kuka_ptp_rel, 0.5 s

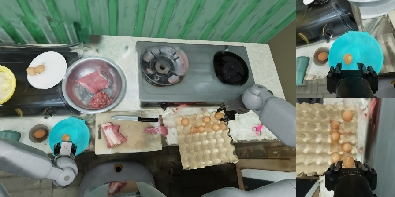R joints -116 -21 42 90 16 1 -52, 368 -526 213, 1 1 -100, 100 9 1, 41. L joints 169 45 -58 -126 -108 -26 -69, 267 268 94, 44 20 -87, -7 -96 -25, 54. Camera 147 20 1137, 32 -17 -93, -6 -99 16

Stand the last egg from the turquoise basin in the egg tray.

R: PTP_REL {A1 -7.43, A2 -0.39, A3 1.63, A4 -1.10, A5 -0.44, A6 -0.05, A7 7.74}
R: GRIP(31.1)
L: PTP_REL {A1 1.71, A2 9.30, A3 4.59, A4 11.31, A5 -9.70, A6 -7.63, A7 9.42}
L: GRIP(53.6)
